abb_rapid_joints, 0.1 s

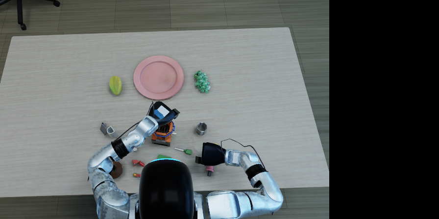R joints -19 -66 23 -1 -83 -46 -35, 190 -168 62, -13 -2 -99, -8 100 -1, 12, tips -51 74 117, -47 91 125, -62 41 42. L joints -62 35 -49 -6 42 16 -30, 309 4 157, -1 2 -100, 54 -84 -2, 89, tips 13 33 133, 15 135 130, 45 43 58. Camera -10 0 1082, 38 0 -92, -4 -100 -1
T_ROB_R: MoveAbsJ [-19.0,-66.3,23.4,-1.4,-82.9,-45.7,-34.7], vmax, fine, tool0;
T_ROB_R: g_MoveTo 12.0;
T_ROB_R: Set_thumb [-50.8,73.5,117.4];
T_ROB_R: Set_index [-47.4,90.9,124.7];
T_ROB_R: Set_middle [-62.2,40.8,41.8];
T_ROB_L: MoveAbsJ [-62.4,35.0,-48.8,-5.6,42.5,16.5,-29.8], vmax, fine, tool0;
T_ROB_L: g_MoveTo 88.6;
T_ROB_L: Set_thumb [12.9,32.5,132.7];
T_ROB_L: Set_index [15.3,135.3,130.4];
T_ROB_L: Set_middle [45.4,42.9,58.2];

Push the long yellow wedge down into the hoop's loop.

T_ROB_R: MoveAbsJ [-19.0,-66.4,23.2,-1.4,-83.1,-45.4,-35.3], vmax, fine, tool0;
T_ROB_R: g_MoveTo 0.0;
T_ROB_R: Set_index [-47.4,91.0,124.8];
T_ROB_L: g_MoveTo 94.0;
T_ROB_L: Set_thumb [12.8,32.8,132.8];
T_ROB_L: Set_index [15.2,135.0,130.4];
